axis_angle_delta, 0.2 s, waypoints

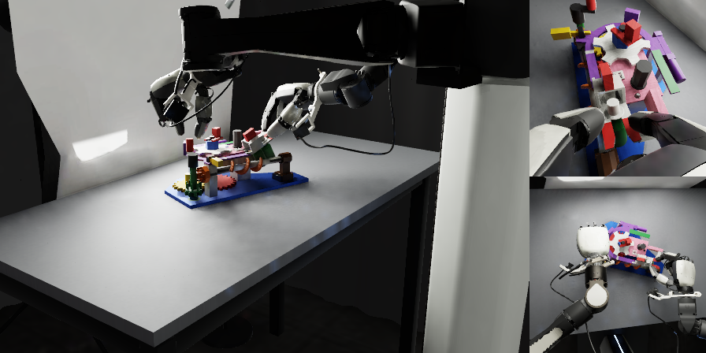R 446 -51 137, 36 65 -67, 89 -45 4, 22, tips -12 -96 79, -12 -48 84, -23 -74 14, -41 -74 7, -58 -73 -5. L 499 157 159, 7 -33 -94, 98 21 0, 30, tips 11 -100 79, 13 -44 78, 18 -72 14, 35 -73 4, 53 -71 -3. Camera -527 1046 492, 64 -71 -31, -74 -67 0

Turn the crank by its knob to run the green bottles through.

right position: 0.0 0.0 0.0; rotation: -0.90 0.14 0.42 0.1; gripper: 3.1; thumb: 0.0 0.0 0.0; index: 0.0 -0.1 0.0
left position: 0.0 0.0 0.0; rotation: 0.05 0.28 -0.96 0.3; gripper: 3.6; thumb: 0.0 0.2 0.0; index: 0.0 -0.1 0.0; middle: 0.0 0.0 0.0; ring: 0.0 0.0 0.0
